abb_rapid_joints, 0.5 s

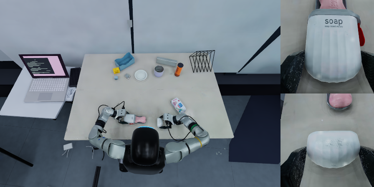R joints -60 -75 88 5 53 -14 49, 229 -107 41, -3 80 -61, 100 1 -5, 67. L joints -31 58 -33 16 -26 -6 -73, 250 130 28, -2 -77 -63, -100 1 2, 67. Camera -85 20 1071, 46 3 -89, 6 -100 0
T_ROB_R: MoveAbsJ [-60.4,-74.5,87.8,5.0,52.7,-13.5,49.0], vmax, fine, tool0;
T_ROB_R: g_MoveTo 67.2;
T_ROB_L: MoveAbsJ [-31.2,58.2,-33.3,16.4,-26.0,-5.6,-72.8], vmax, fine, tool0;
T_ROB_L: g_MoveTo 66.8;

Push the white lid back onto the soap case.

T_ROB_R: MoveAbsJ [-49.6,-56.8,78.9,25.4,57.8,-28.2,55.0], vmax, fine, tool0;
T_ROB_R: g_MoveTo 26.2;
T_ROB_L: g_MoveTo 25.8;
